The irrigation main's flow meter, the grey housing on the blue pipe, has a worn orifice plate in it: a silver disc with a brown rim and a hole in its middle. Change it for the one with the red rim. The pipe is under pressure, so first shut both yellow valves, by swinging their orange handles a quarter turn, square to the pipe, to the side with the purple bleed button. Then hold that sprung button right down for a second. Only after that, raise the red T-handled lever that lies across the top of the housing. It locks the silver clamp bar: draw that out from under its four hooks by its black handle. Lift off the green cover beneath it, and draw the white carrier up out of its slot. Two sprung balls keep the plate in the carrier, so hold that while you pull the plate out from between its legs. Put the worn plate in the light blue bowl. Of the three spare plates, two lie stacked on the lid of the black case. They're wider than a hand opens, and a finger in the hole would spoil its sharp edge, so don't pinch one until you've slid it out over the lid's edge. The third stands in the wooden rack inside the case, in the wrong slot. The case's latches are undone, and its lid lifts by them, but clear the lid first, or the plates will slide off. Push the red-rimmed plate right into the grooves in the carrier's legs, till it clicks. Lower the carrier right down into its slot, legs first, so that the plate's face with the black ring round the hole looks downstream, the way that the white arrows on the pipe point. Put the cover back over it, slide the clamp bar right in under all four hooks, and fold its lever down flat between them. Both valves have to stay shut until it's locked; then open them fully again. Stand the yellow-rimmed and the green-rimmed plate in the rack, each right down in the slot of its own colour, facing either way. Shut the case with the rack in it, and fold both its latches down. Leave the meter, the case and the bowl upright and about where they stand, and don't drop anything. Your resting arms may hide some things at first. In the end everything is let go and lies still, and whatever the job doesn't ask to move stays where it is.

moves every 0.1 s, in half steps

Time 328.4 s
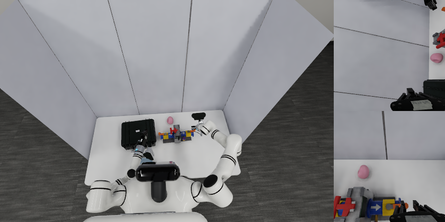C556 R550806414494587550599500512025e580710333 L459777393519514597522596482000e406753277

L510556497480494507500e503500538
L508564491478494511500e503498538
L509568486478496514500e504498536
L509570481476498515500e505498534
L505568476477500517500e504498529
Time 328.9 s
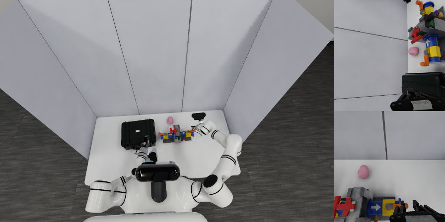C556 R550806414494587550599500512025e580710333 L461794390512535593510593464000e407753286

L504562475479500515500e505498526
L501556474480502517500e505498524
L501548474483502515500e504498519
L499538478485502511500e505498516
L501528484490502510500e504498512
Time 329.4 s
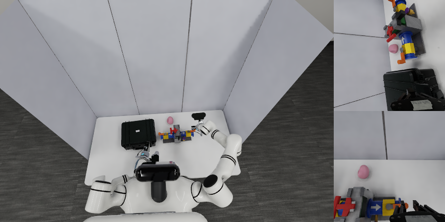C556 R550806414494587550599500512025e580710333 L461807384508550586498587450000e407752290

L501514492494500505500e503500508
L502506496e502500503
hold
hold
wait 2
L502506496
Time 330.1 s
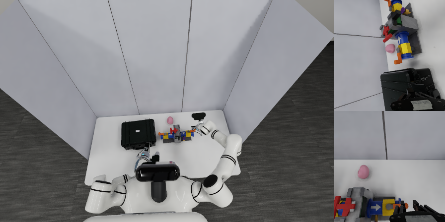C556 R550806414494587550599500512025e580710333 L461808383507552585496586448000e408752291

L503514490
L502520489
L503520490501502502500
L503520490
L502520489e502498506
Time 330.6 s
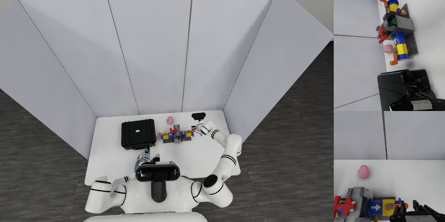C556 R550806414494587550599500512025e580710333 L462813381508551586496586449000e409753290

L502522489e503498508
L500524493
L499526496
L502526496
L502528499
